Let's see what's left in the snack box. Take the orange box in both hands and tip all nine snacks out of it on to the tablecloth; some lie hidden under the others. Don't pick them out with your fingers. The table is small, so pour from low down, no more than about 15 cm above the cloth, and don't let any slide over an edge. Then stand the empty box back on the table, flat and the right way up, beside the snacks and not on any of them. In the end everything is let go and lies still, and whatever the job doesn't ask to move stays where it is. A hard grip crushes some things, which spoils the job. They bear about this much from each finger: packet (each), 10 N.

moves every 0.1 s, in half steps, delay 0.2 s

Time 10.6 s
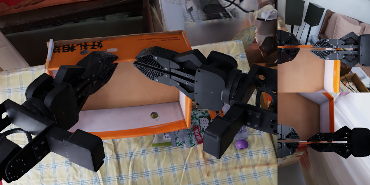C574 R493663312414539534492425566007e606640225 L483663312558551563507574434007e390611210

R410580482441496495495 L412580481443496494495
R411586475441496495495 L411588472443496494495
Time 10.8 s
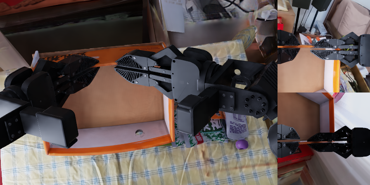C574 R484670311415547523490442581007e597644230 L475671311559562551510558419006e389608210

R420594467445496493495 L420592464447496495495
R430594465451498493495 L430594462453496494495
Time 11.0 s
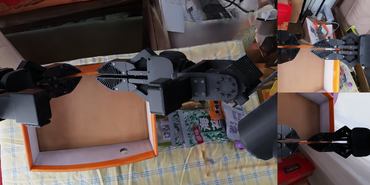C574 R475680308416553511488462591007e588647235 L466680307560571537512538408007e389608211

R446592465458498494495e454500545 L446592462458496494495
R458590470464498493495e466494550 L456588466463496495495
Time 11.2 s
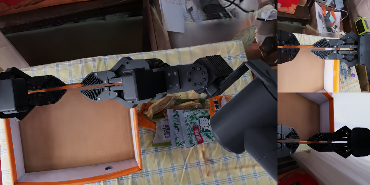C574 R468689304417556500486479597007e580648238 L459690303561575525513521403007e390610213

R471578478474498494495 L471578476473496495495
R479572482480498496495 L477570481480496496495
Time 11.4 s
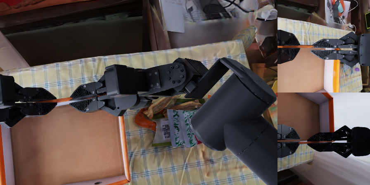C574 R464698300418557491485493599007e576648242 L454699299563576515515507401006e392613214

R489558491488500498495 L489556488488498498495
R497546500e500492528 L495544496
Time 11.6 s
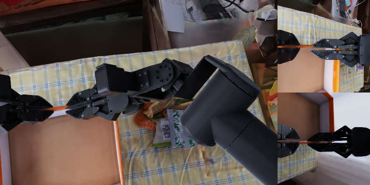C574 R461707298419557486484501599007e572648245 L452707297564576510516499401006e395618216

R502530501e511490530 L500528500
R504520501 L501518498
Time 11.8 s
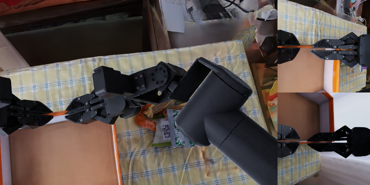C574 R460711298419557486485502599007e572647248 L451711297564577509516498401006e397620217

R502510501 L500508500
R502506501
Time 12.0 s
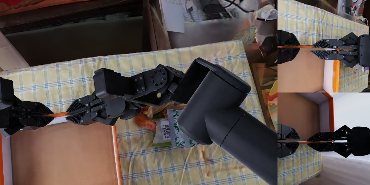C574 R461712298419557486484502599007e572646249 L451712297564576509516498401006e397620217

R502504501
hold
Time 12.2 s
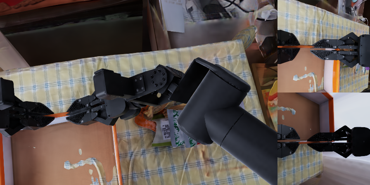C574 R461712298419557486484502599007e572646249 L451713297564576509516498401006e398621218

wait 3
R502502501500500500525 L500502500500500500525
R502502501500500500525 L500502500500500500525
R500502500500500500520 L502498501500500500520
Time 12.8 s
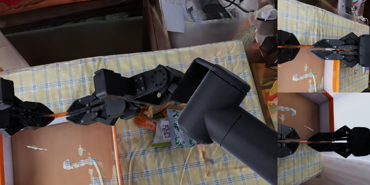C574 R461712298419557486484502599010e572646249 L451713297564577509516498401009e398621218

R498500499500500500508 L502498501500500500508
hold
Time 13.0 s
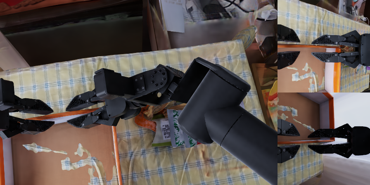C574 R461713298419557486484502599028e572646249 L451713297564577509516498401028e398621218

hold
hold
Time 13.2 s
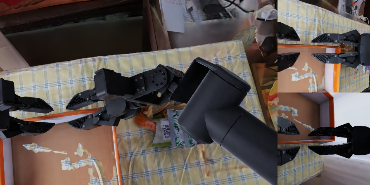C574 R461713298419557486484502599030e572646249 L451713297564577509516498401030e398621218

hold
R501484498 L500484500501500498500
R501468498 L500468500
R511438493 L501438498501500493500
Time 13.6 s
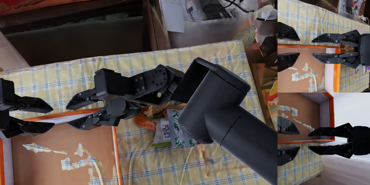C574 R461711299419558486484502599030e573646249 L452712297564576509516498401030e397620217

R520414488e554494501 L507414498502500486500
R549420473e580490489 L516424500503500487500
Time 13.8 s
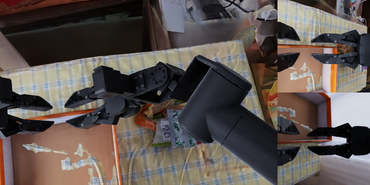C574 R462703298419558486485502599030e577646249 L452704297567573509516498401030e395617216

R579440459 L528446498503500490500
R596464448 L538464495502500491500
